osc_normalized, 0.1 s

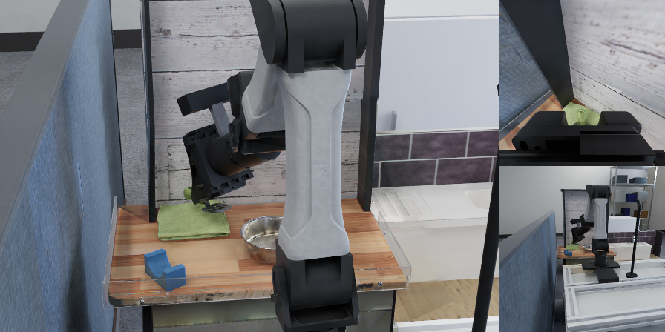R 388 105 44, 68 51 -53, 60 -80 1, 14. Camera -683 144 582, 91 -9 -41, -10 -99 0

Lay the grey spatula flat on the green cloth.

[0.005, 0.033, -0.023, -0.002, 0.007, -0.005, 1.00]
